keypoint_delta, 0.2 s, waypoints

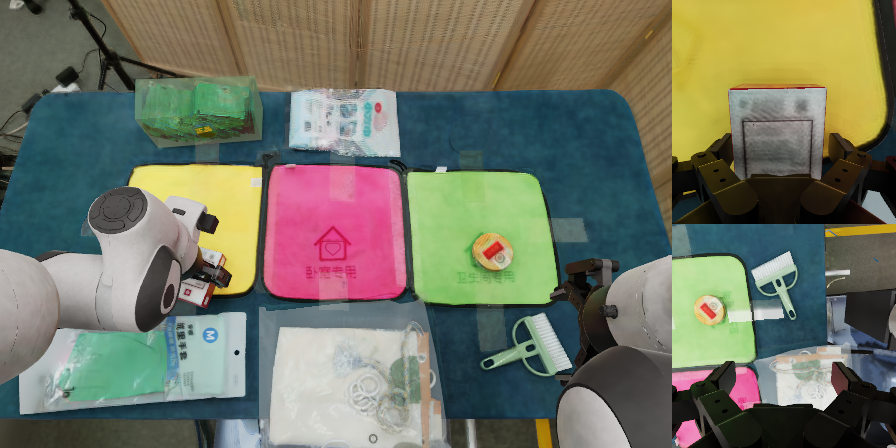R 266 514 59, -1 100 3, -10 3 -99, 85. L -260 805 205, 1 100 0, 96 -1 -28, 82. Camera 824, 0 93 36, 100 0 0

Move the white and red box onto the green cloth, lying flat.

L499501505459501511538499488
